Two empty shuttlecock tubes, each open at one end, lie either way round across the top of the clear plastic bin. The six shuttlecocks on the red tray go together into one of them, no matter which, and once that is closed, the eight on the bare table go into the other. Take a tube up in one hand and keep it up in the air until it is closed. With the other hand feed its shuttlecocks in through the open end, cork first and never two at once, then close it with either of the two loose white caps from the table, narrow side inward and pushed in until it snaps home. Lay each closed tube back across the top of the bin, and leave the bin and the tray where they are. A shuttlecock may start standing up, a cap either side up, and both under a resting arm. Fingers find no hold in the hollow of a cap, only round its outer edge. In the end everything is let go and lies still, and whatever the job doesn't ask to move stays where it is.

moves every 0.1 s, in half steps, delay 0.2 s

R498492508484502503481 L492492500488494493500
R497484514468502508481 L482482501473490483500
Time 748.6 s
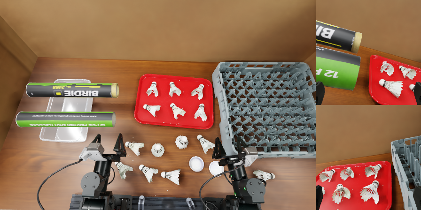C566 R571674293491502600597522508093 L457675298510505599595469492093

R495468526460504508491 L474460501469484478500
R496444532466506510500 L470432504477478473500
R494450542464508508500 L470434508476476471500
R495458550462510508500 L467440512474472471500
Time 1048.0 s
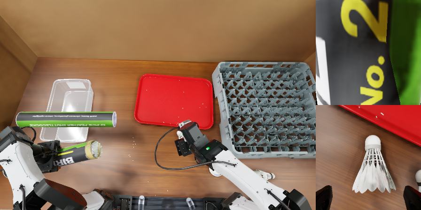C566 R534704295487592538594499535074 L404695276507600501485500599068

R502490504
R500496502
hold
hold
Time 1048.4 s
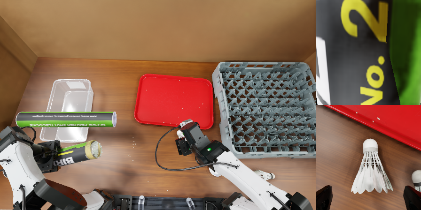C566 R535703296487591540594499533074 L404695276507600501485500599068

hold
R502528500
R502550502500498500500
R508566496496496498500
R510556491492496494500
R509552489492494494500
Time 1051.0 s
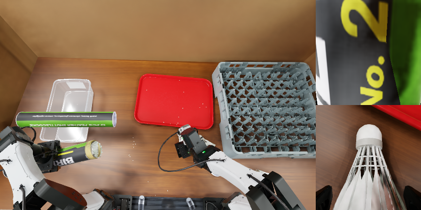C566 R536720296485590540593499537074 L404695276507600501485500599068

R500498502500500500463
R500498500500500500483
hold
hold
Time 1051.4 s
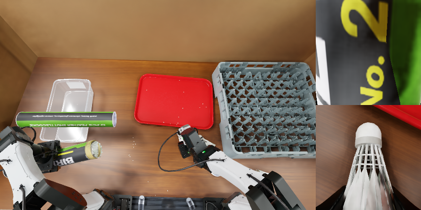C566 R536721296485590540593499537041 L404695276507600501485500599068

hold
R489454515508500504506
R479412529514498507500
R467396524512488503500
R455392522510478499500
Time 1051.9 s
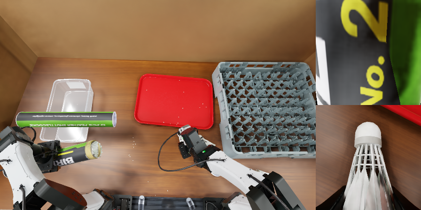C566 R537719295487592537593498537041 L404695276507600501485500599068

R443408519510468495500
R429416524512462497500
R441436523514470499500
R463464516510482501500
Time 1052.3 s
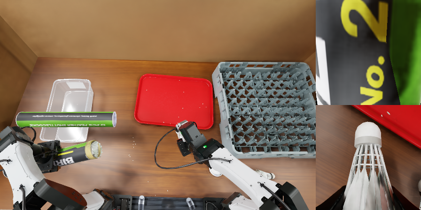C566 R531705297485592537588495547041 L404695276507600501485500599068

R480486505506490500500
R482490505504494502500
R482490505504494502500
R482490503504496502500
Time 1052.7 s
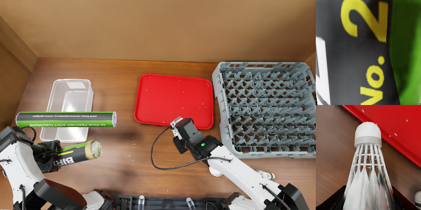C566 R529702299483591538585494552041 L404695276507600501485500599068

R484488505
R490488507
R494492506
R498496504
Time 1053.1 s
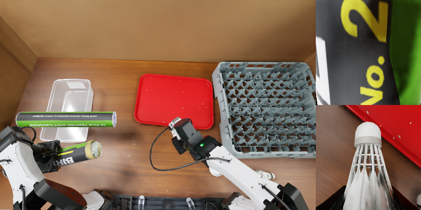C566 R527701299482590539584493554041 L404695276507600501485500599068

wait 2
R474484505502486496500
R452468508506470492500
R438458507507458490500
R438460503507454486500
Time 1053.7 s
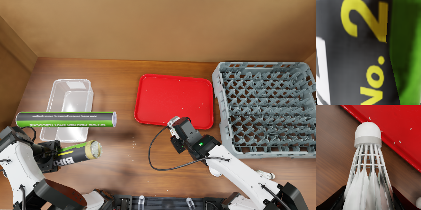C566 R523698300480590539581492559041 L404695276507600501485500599068

R440464499507452484500
R438466497507452484500
R440466493509452484500
R439464491509452484500
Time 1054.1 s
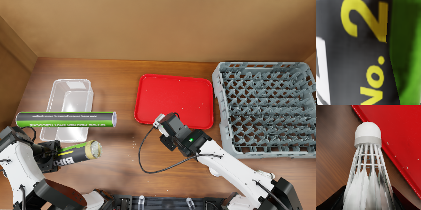C566 R513692301477589538566486574041 L404695276507600501485500599068

R441464487509450484500
R441466487509450484500
R443468485511450483500
R443470481511450485500
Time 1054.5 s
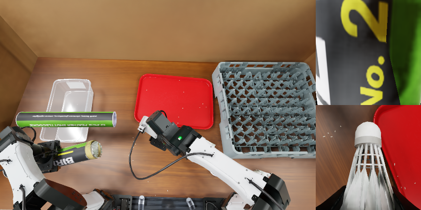C566 R502684299473589536544478587041 L404695276507600501485500599068

R445470477511452485500
R445470475511452483500
R447472473511452483500
R447474473511452485500
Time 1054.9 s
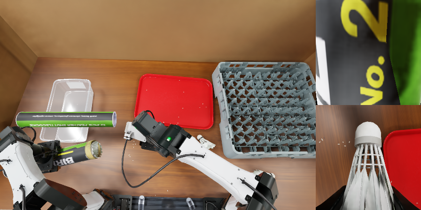C566 R491678296469589534519471594041 L404695276507600501485500599068

R450474471513452485500
R452476468513452485500
R442488467511458487500
R432502471509466487500
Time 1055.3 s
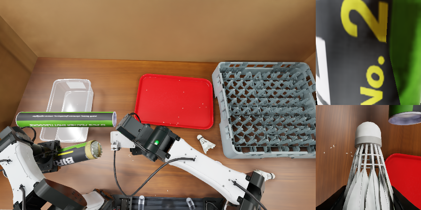C566 R480671291466589530490464593041 L404695276507600501485500599068

R441514477505476490500
R441526485503488490500
R439530489502496492500
R435530491
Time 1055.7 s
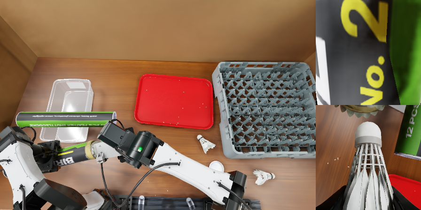C566 R468670286464589528474461589041 L404695276507600501485500599068

R458530492
R468526496500504496500
R472518499500506496500
R470518500500506498500
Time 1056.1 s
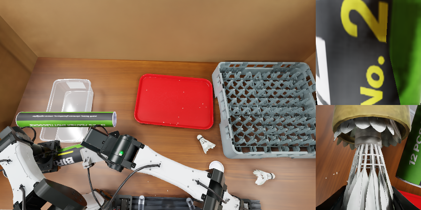C566 R458674284464589528471461587041 L404695276507600501485500599068

R474522497498506496500
R482524497498506496500
R486518499498506496500
R490516499498504496500
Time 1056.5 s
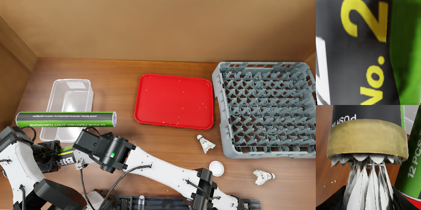C566 R452675284464589529472460587041 L404695276507600501485500599068

R488516499
R490518499498504496500
R490520497498504496500
R496520498500504496500
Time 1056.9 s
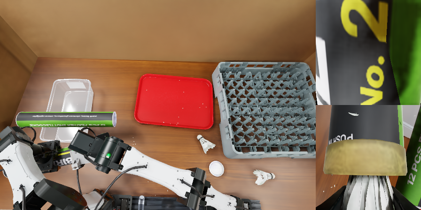C566 R450676284464589528472460587041 L404695276507600501485500599068

R500516500500504496500
R504514500498504496500
R504514502498506496500
R504514502498504496500
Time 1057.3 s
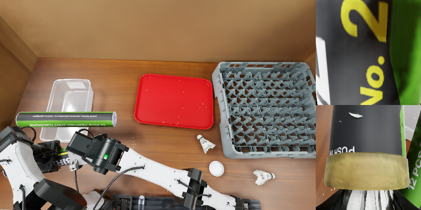C566 R448676283464589529472460587041 L404695276507600501485500599068

R504516502498504494500
R506514500498504494500
R502510502
R502510502
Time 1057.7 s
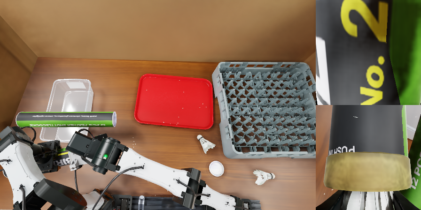C566 R448677283465589528472461588041 L403695276507600501485500599068

R502508502
R502508502
R502508502
R502508502
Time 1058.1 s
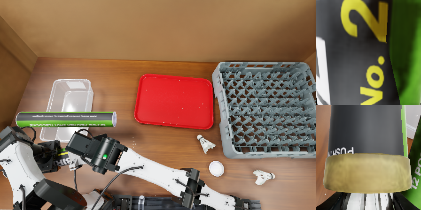C566 R448677283465589528473461588041 L403695276507600501485500599068

R502508502
R502508502
R502506502
R502506502
R502504500
hold
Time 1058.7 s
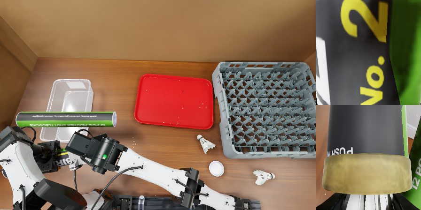C566 R448678283466589529473461588041 L403695276506600501485500599068

hold
R502502500500500500540
R502502500500500500540
R502498498500498502523
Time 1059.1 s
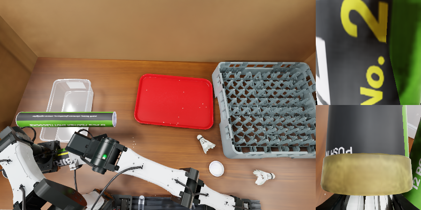C566 R448678283466590529473461588051 L403695276506600501485500599068

R498484500
R514454491499496510500
R527416487499494518500
R545396486499492524500
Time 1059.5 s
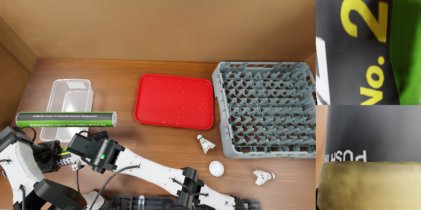C566 R449683283470591528472463589083 L403695276507600501485500599068

R555386487497490528500
R544414496497492520500
R526450501497494512500
R508482500496496506500
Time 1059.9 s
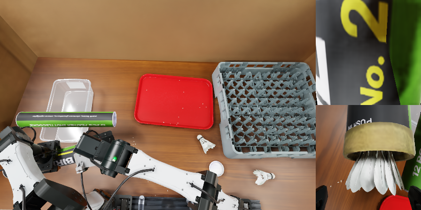C566 R455672281461588527473461588083 L403695276507600501485500599068

R504494496496496504500
R502488500498496506500
R502486500
R504482502
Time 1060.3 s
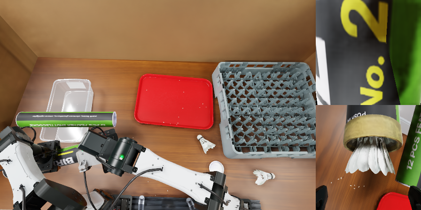C566 R457670281459588525473462588083 L403695276507600501485500599068

R504478502
R502482500
R500490500
hold
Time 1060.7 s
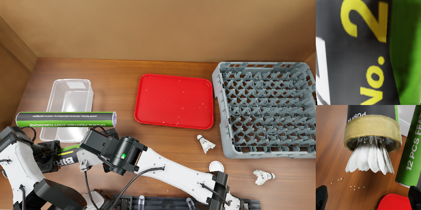C566 R457668281457587525473462588083 L403695276507600501485500599068

R500506500
R500504500
R500504500
hold
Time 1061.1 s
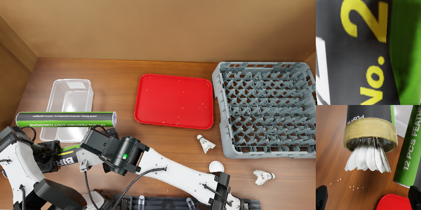C566 R457667281456587525473461588083 L403695276507600501485500599068

hold
R500514508500500500460
R501528514500500502460
R501538518498500502460
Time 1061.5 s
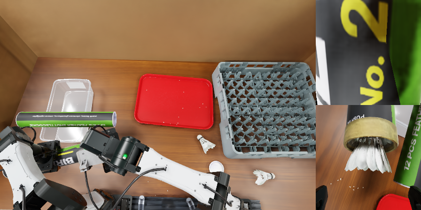C566 R457668281456586525473461588062 L403695276507600501485500599068

R501536516498498502465
R478526505498498502477
R460522494498496502495
R431524490
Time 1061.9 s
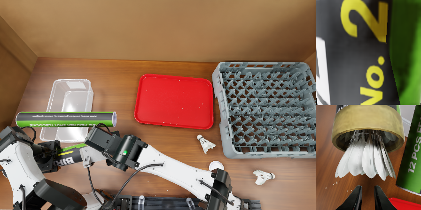C566 R457674284456586525474461588012 L403695276507600501485500599068

R413538486
R431546480
R457538478
R477522487
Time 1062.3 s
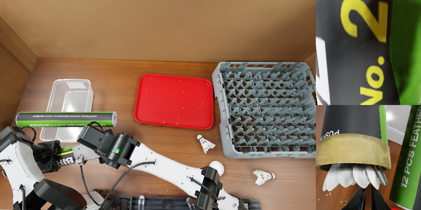C566 R448675285453585525473460588009 L403695276507600501485500599068

R509486489498502502500
R535466486498500504500
R563450485496498508500
R573422488497496516500
